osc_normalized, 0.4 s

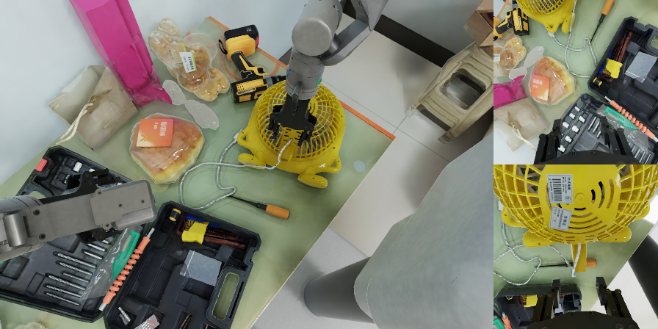R 321 -103 174, -7 16 -98, -93 -36 0, 46. L 409 218 321, 11 -49 -86, -74 54 -40, 49. Camera 175 201 758, 27 -31 -91, -76 -65 0

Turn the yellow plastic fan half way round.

[0.155, -0.099, 0.266, -0.114, -0.030, -0.298, -0.27, 0.000, 0.000, 0.000, 0.000, 0.000, 0.000, -0.39]
